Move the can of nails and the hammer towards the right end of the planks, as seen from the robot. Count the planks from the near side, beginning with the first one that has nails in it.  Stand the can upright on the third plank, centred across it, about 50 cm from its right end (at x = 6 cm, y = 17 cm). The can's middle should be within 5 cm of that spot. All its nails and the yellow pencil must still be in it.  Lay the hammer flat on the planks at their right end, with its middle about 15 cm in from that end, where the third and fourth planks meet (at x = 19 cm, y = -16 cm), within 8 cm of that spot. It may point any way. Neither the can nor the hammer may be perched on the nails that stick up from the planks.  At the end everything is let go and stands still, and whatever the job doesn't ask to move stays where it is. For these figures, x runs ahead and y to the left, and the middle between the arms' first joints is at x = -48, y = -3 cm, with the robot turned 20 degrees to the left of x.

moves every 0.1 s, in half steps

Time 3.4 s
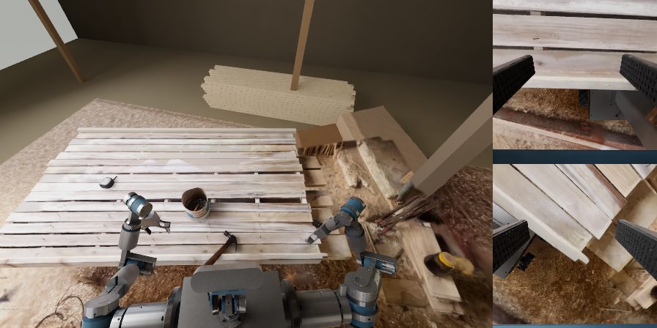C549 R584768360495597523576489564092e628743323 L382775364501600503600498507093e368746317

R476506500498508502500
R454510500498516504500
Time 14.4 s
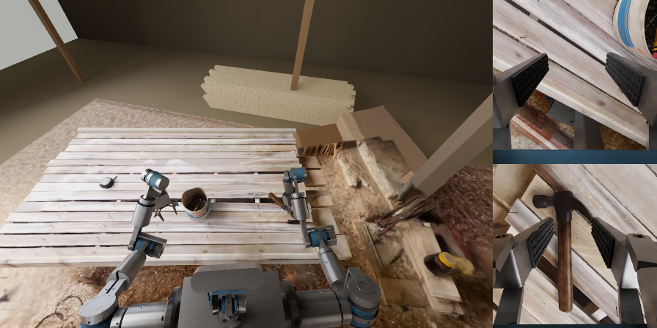C549 R569786403525597500427519434045e571739343 L394766386498600499581502559064e381729334

L547500594498466502493
L545498588498468500500
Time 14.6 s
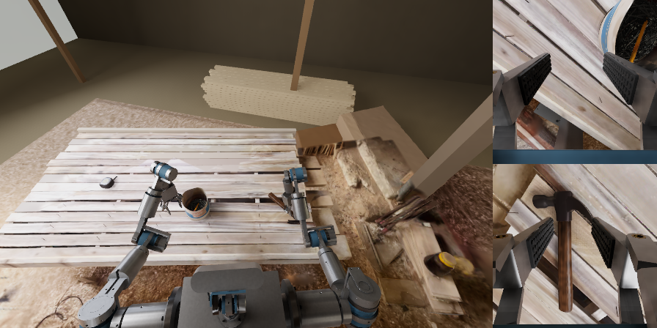C549 R569786403525597500427519434045e571739343 L398767396498600498572503569061e385722338

L533498565500476500500
L523498544500486500500
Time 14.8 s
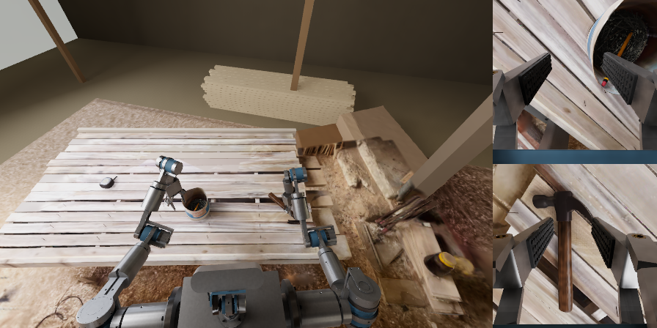C549 R569786403525597500427519434045e571739343 L402767402498600497567503575060e389716341

L510498521500492500500
L502496504
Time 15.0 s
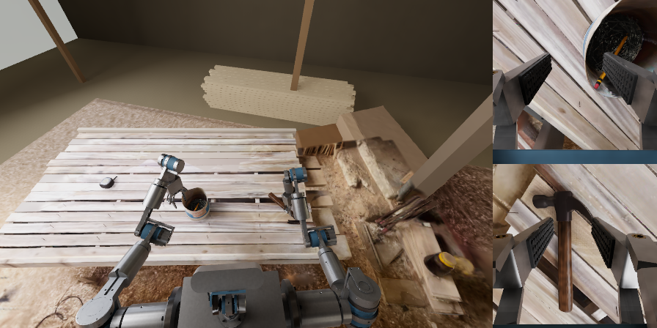C549 R569786403525597500427519434045e571739343 L402766404498600497565503576060e390714341

hold
hold
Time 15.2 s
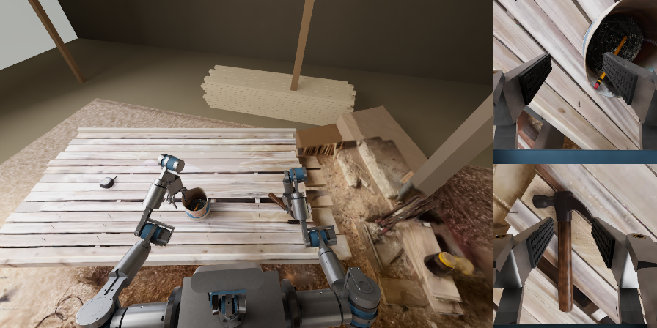C549 R569786403525597500427519434045e571739343 L402766404498600498565503576060e390714342

hold
L515516509
L531532516
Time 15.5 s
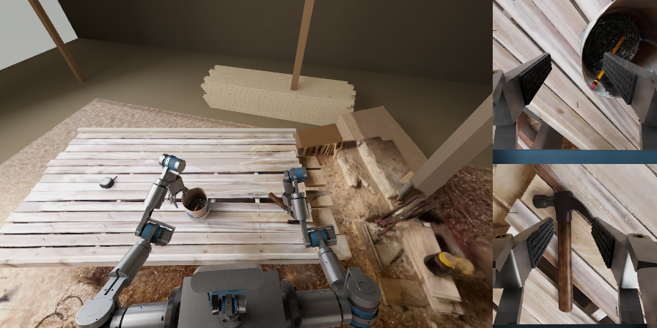C549 R569786403525597500427519434045e571739343 L405768406498600498565503576060e391714342

L519552510498500502486
L506568500498500502486
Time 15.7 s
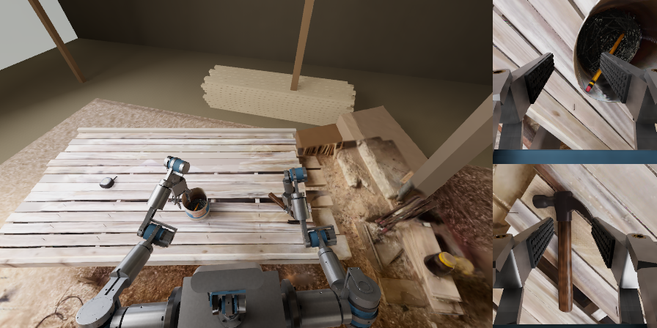C549 R569786403525597500427519434045e571739343 L407774406497600497565504576050e392716341

L500568498500500500482
L498562498500500500491
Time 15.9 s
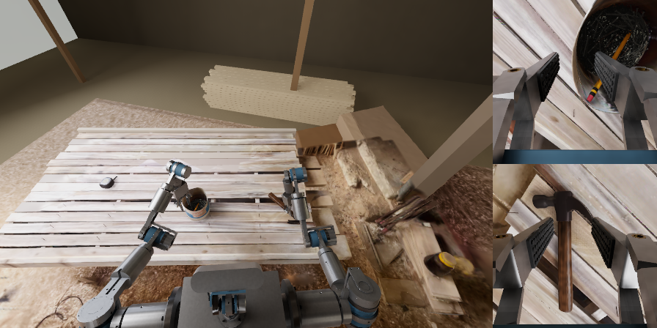C549 R569786403525597500427519434045e571739343 L407781406497600497564504576040e392720340

L498550498500500500493
L498540498e483516493
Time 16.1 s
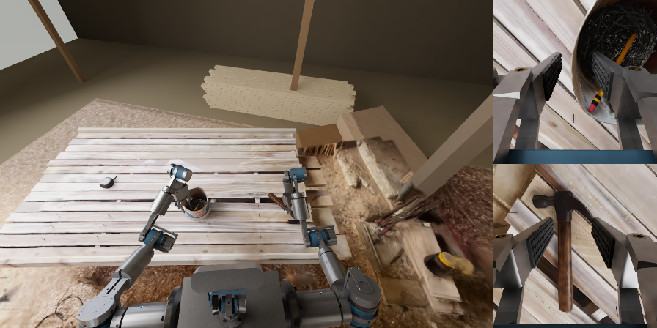C549 R569786403525597500427519434045e571739343 L406786406497600497564504576036e391723339

L500520498500500500464e482506497
L498506498500500500464
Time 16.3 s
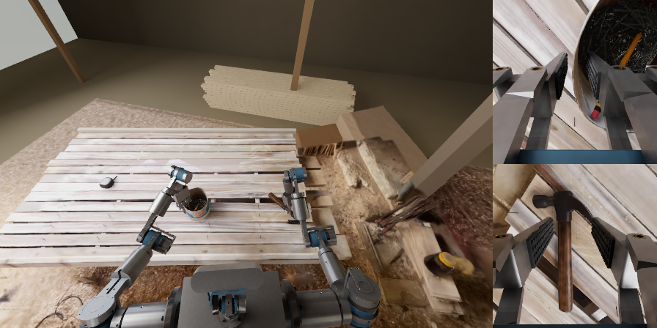C549 R569786403525597500427519434045e571739343 L406788405497600497565504576014e390723338

L500502500500500500478
hold
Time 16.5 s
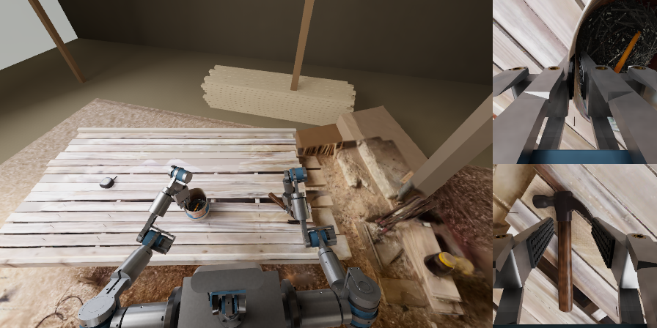C549 R569786403525597500427519434045e571739343 L406788405497600497565504576005e390723338

hold
hold
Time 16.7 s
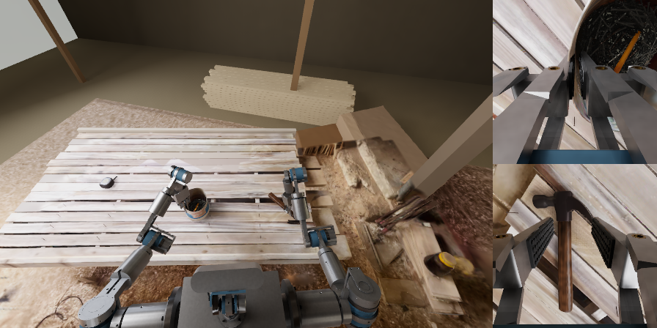C549 R569786403525597500427519434045e571739343 L406788405497600497565504576005e390723338

L500484500
L500468500
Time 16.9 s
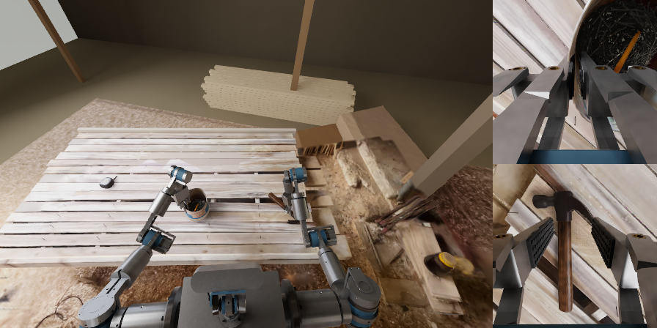C549 R569786403525597500427519434045e571739343 L406787405497600496565505576005e390722339

L498450500
L500434502
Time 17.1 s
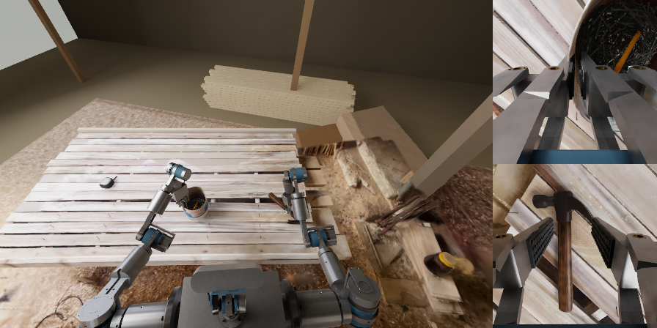C549 R569786403525597500427519434045e571739343 L405781405497600496564505576005e390720340

L502438502
L502448502
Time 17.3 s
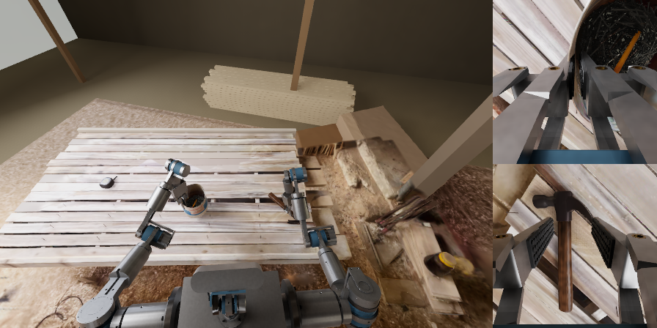C549 R569786403525597500427519434045e571739343 L406775405497600496565505576005e390716341

L500472502
L500492502
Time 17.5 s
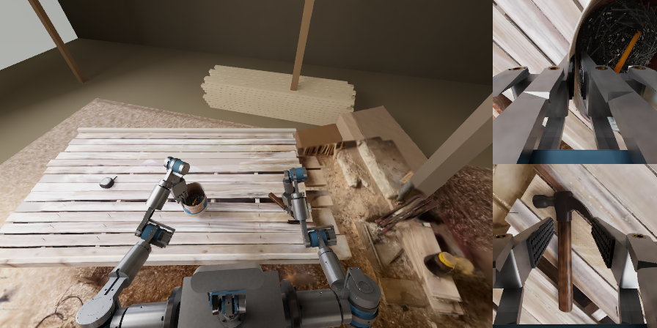C549 R569786403525597500427519434045e571739343 L406773405497600496565505576005e390715341

hold
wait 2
L520500496
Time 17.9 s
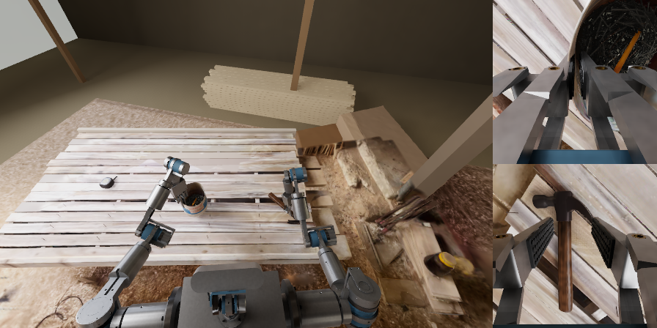C549 R569786403525597500427519434045e571739343 L406773405497600496564505577005e391715341

L543500493
L569500489
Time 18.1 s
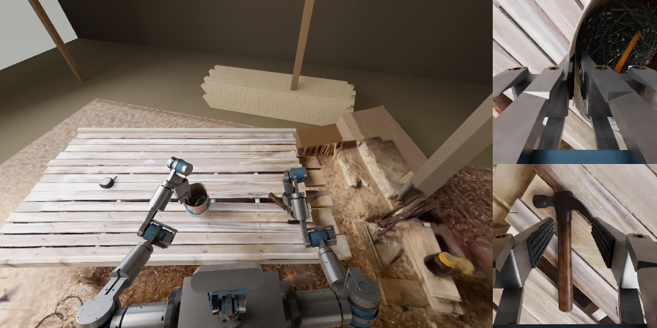C549 R569786403525597500427519434045e571739343 L412773404497600496564505577005e394715341

L587500487
L602500484
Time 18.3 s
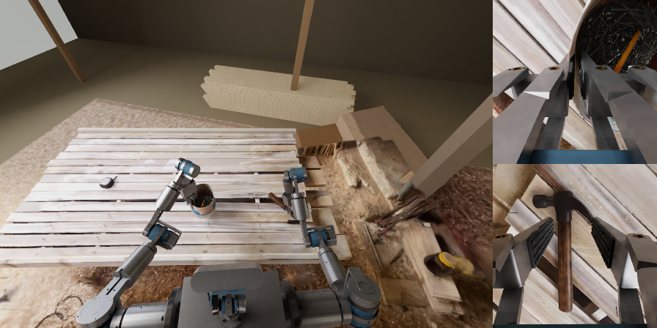C549 R569786403525597500427519434045e571739343 L422773402497600496564505577005e400715341

L612500483e552486502
L614500483e548480502
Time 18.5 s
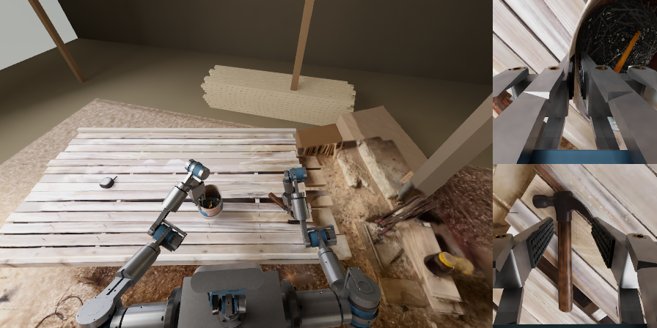C549 R569786403525597500427519434045e571739343 L434773401497600496564505577005e406714342

L612498481
L612498481
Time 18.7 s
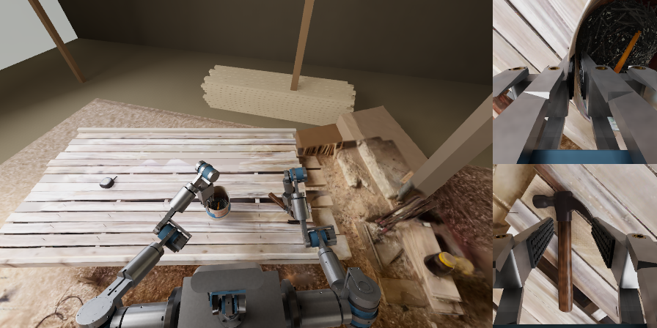C549 R569786403525597500427519434045e571739343 L446773398497600496564505577005e412711341

L612500483
L597514485e530452504
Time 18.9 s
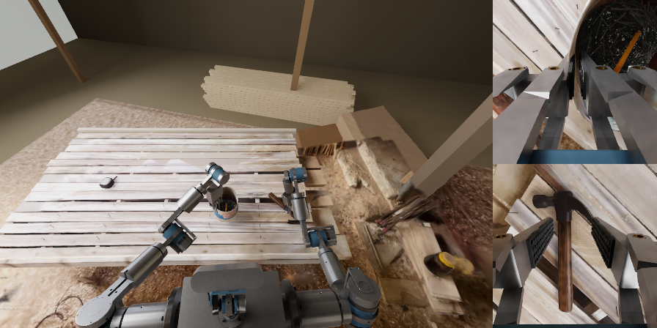C549 R569786403525597500427519434045e571739343 L458774397497600496564505577005e418707341

L583530486
L545546493
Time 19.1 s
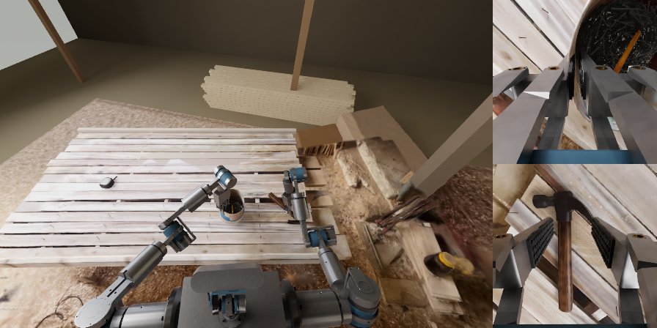C549 R569786403525597500427519434045e571739343 L466778396497600496564505576005e419703342

L510558499
L502550498
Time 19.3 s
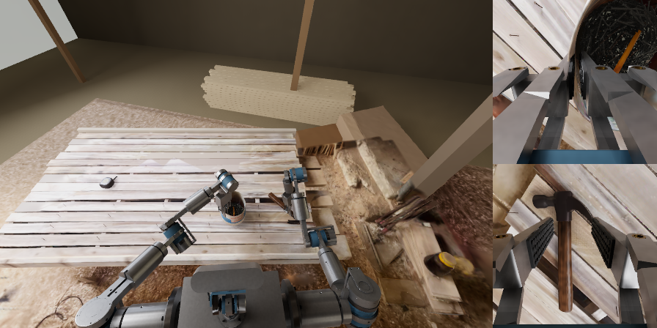C549 R569786403525597500427519434045e571739343 L466784395497600496564505576005e420705341

L500534500
L500524500
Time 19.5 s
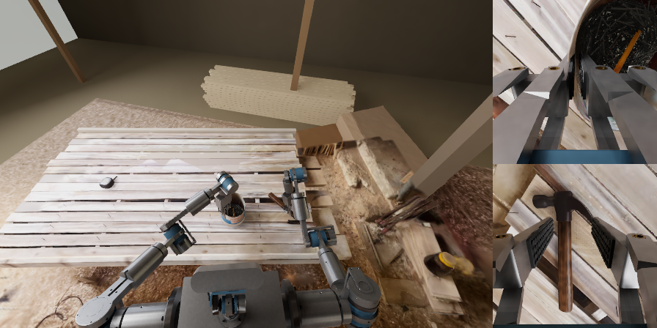C549 R569786403525597500427519434045e571739343 L466787396497600496564505577005e419707341

L500522500
L500512500
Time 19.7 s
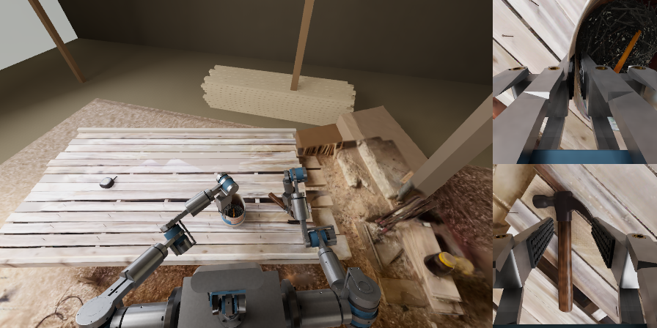C549 R569786403525597500427519434045e571739343 L466788396497600497564505577005e419708341

hold
hold
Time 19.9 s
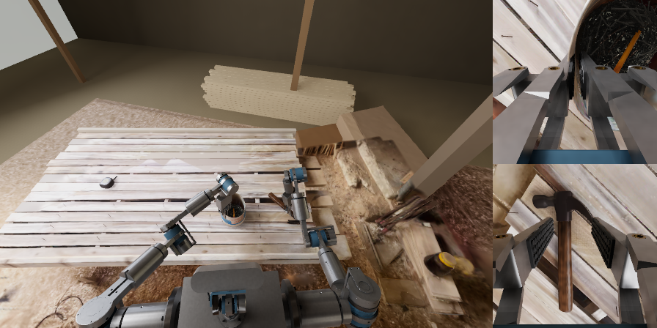C549 R569786403525597500427519434045e571739343 L466788396497600497564504577005e419708341

hold
L500500500500500500530
L500500500500500500530
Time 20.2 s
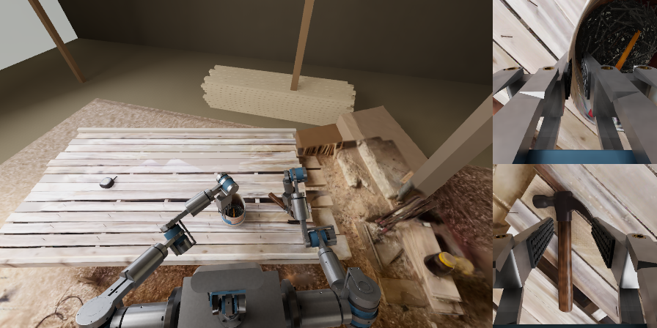C549 R569786403525597500427519434045e571739343 L467788396497600497564504577020e419708341

L500498500500500500524
L500498500500500500506
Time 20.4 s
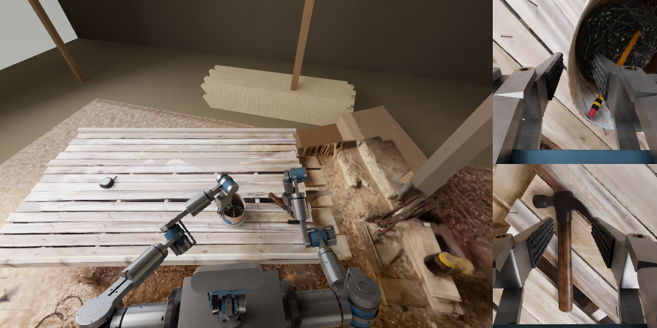C549 R569786403525597500427519434045e571739343 L467788396497600497564504577033e419708341

L500478500
L500456500
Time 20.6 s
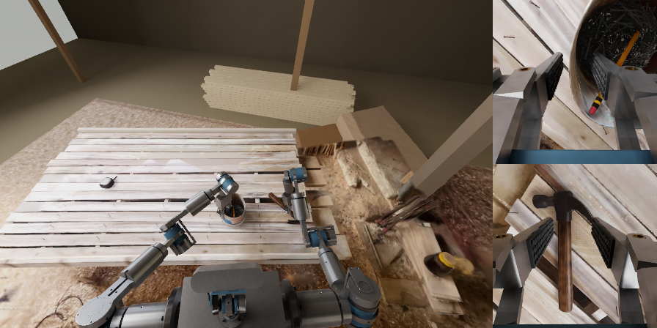C549 R569786403525597500427519434045e571739343 L466786396497600497564505577033e419706341

L502426502
L504406504
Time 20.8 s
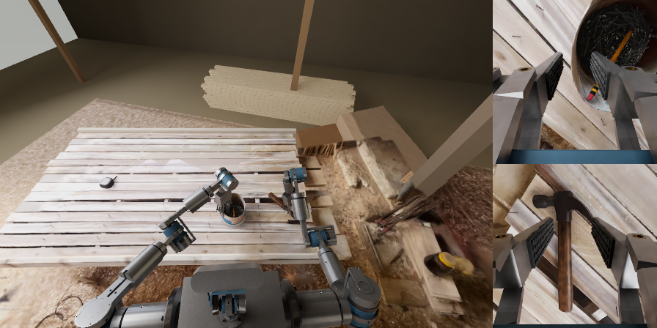C549 R569786403525597500427519434045e571739343 L467777396497600497564504576033e419701342

L489414481
L475428456
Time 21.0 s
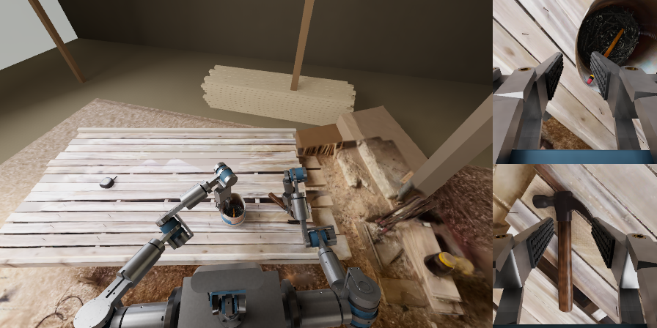C549 R569786403525597500427519434045e571739343 L466767393497600498564503576033e416698343

L471458454
L473482458
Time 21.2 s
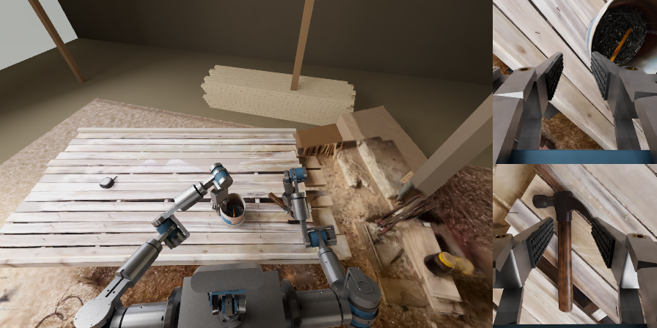C549 R569786403525597500427519434045e571739343 L463763388497600498564504576033e412701344

L486494477
L494500494
